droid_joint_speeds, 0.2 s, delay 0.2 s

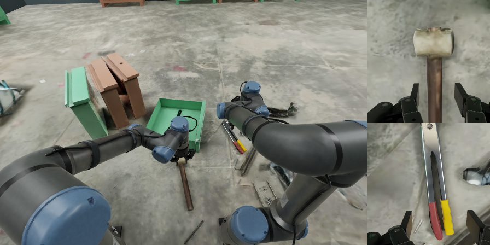R joints -89 -99 -111 -57 89 -7, 522 -430 140, 5 -2 -100, 12 -99 2, 68. L joints -123 -98 -117 -56 90 -41, 330 -71 107, 0 0 -100, 13 -99 0, 46. Camera -121 -63 912, 68 -4 -74, -7 -100 -1

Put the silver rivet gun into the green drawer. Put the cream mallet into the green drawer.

[0.01, -0.24, 0.10, 0.06, 0.03, -0.13, 0.22, 0.00, 0.00, 0.00, 0.00, 0.00, 0.00, 0.48]
